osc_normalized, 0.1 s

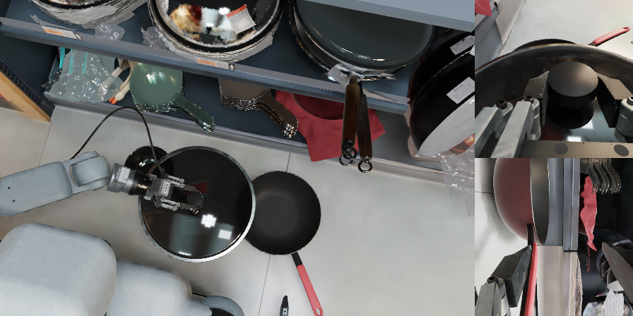R 84 -370 -17, 99 12 -7, 6 5 100, 67. L 291 -75 90, 1 -93 -36, -100 -1 -1, 40. Camera 90 -231 1524, 23 5 -97, 22 -98 0

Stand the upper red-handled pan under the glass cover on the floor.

[0.000, 0.000, 0.000, 0.000, 0.000, 0.000, -0.33, 0.043, -0.114, -0.049, 0.005, -0.001, 0.049, 1.00]
